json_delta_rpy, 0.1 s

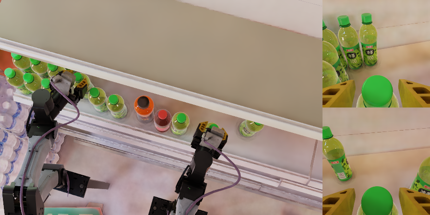R 313 -260 203, 95 -13 -29, -13 -99 0, 50. L 354 239 201, 93 -23 -30, -24 -97 1, 50. Camera 56 -145 1495, 21 6 -98, 28 -96 0

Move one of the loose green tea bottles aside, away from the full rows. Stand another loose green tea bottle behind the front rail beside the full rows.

{"right": {"position": {"x": -0.1, "y": -0.4, "z": 0.2}}, "left": {"position": {"x": 0.0, "y": -0.2, "z": -0.3}}}
